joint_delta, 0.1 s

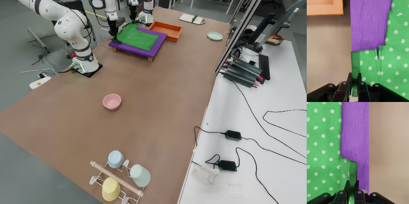R joints 18 -57 71 -162 63 116 31, 43 -203 144, 0 -1 -100, 12 -99 1, 12. L joints -19 -68 -80 -159 -73 106 -48, -2 184 133, -1 0 -100, 12 -99 0, 12. Camera 831 -1084 771, -21 54 -82, 89 45 6

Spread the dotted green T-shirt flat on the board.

R499502500501498500499488 L525505504527529483494488
